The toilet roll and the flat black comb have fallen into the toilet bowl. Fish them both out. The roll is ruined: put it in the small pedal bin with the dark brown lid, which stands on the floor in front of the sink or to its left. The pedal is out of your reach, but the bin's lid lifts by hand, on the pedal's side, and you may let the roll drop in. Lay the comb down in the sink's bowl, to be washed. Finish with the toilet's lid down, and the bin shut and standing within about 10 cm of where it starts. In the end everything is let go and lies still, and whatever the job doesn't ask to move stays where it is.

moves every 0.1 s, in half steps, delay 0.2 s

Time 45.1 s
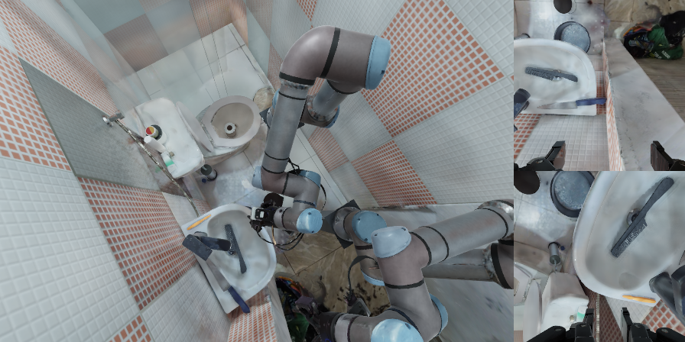C581 R495754248442581507447469421030 L535686174461589474554499416088

R349646569517528477500
R337666594517532473500
R329688626515536467500
R364654607513530473500
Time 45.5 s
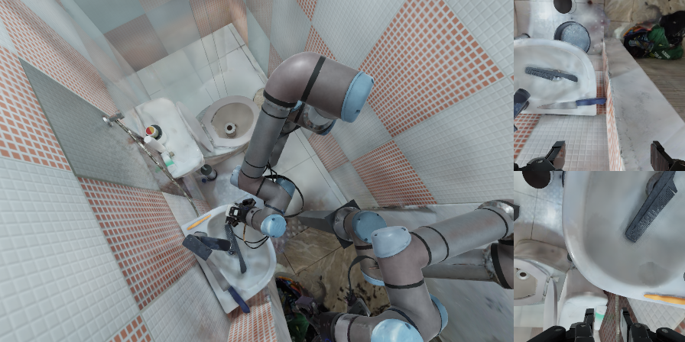C581 R475772255451585521435480427030 L535686174461589474554499416088

R353680641512536466500
R396634610507528475500
R386666650506534468500
R388694690504540462500
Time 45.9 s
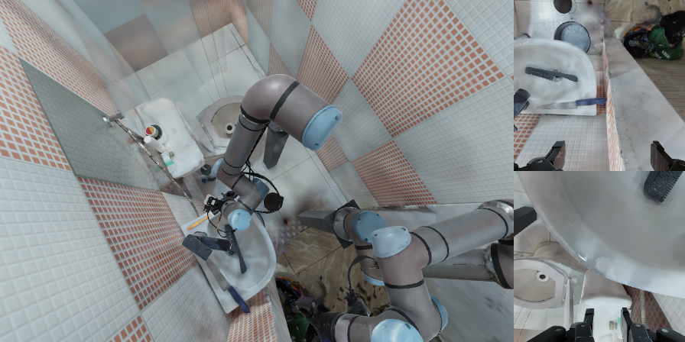C581 R457792268465588531424493435030 L535686174461589474554499416088

R412662662504534469500
R420686697500540462500
R449638648498530471500
R460664682494536466500
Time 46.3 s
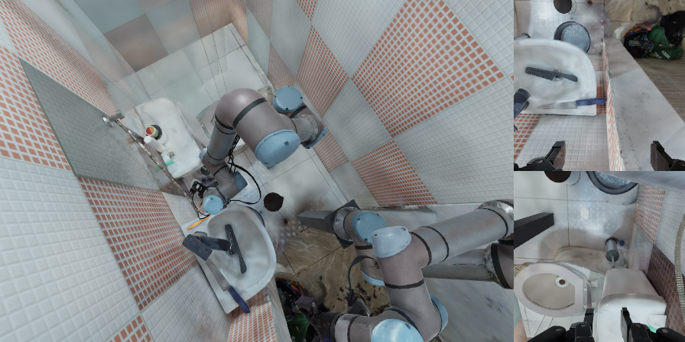C581 R444812287482591537415505447030 L535686174461589474554499416088

R478684708489542462500
R488652673490536469500
R508668691485540466500
R533672696480544467500
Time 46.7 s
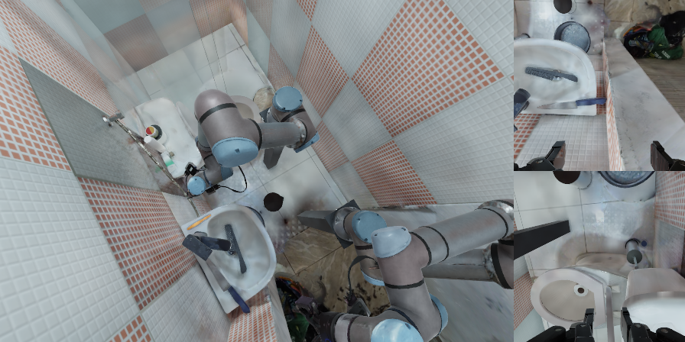C581 R438832308500593537410516460030 L535686174461589474554499416088

R534638655484536473500
R555644658480538473500
R572642648477540474500
R589646645474542475500
